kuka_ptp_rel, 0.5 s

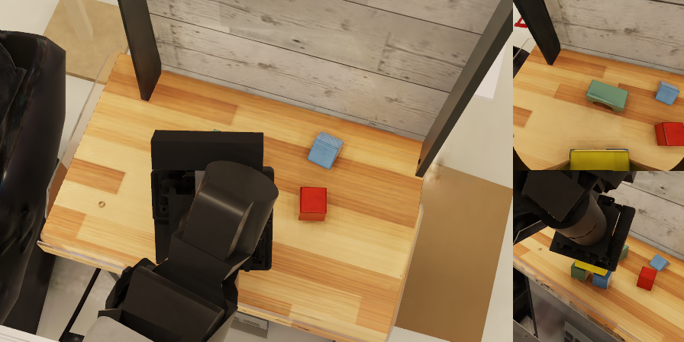R joints -10 52 20 -16 -18 -19, 230 -2 52, 68 20 -70, 27 -96 0, 58. Camera 40 -103 753, 35 11 -93, 30 -96 0

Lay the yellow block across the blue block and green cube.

PTP_REL {A1 0.36, A2 0.07, A3 -0.29, A4 0.31, A5 0.38, A6 -0.02}
GRIP(73.5)
